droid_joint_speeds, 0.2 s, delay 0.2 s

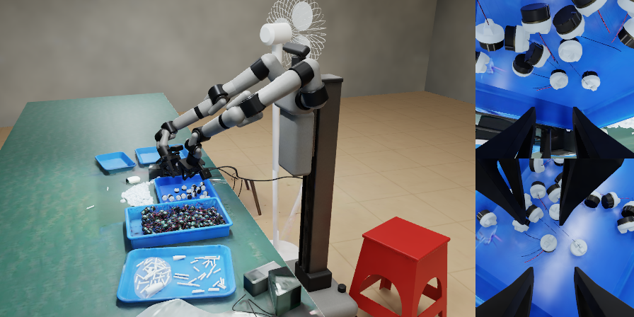R joints -50 12 -16 -14 -24 -52 -91, 480 -177 71, -29 55 -78, 88 47 0, 35. L joints -67 0 -92 -63 -105 -34 3, 442 -128 71, 18 -39 -90, 89 45 -1, 33. Camera 890 1690 836, -33 -88 -34, -94 35 0

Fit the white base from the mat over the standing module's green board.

[0.00, 0.00, 0.00, 0.00, 0.00, 0.00, 0.00, 0.61, 0.00, 0.01, -0.01, -0.01, 0.00, 0.01, 0.00, 0.64]
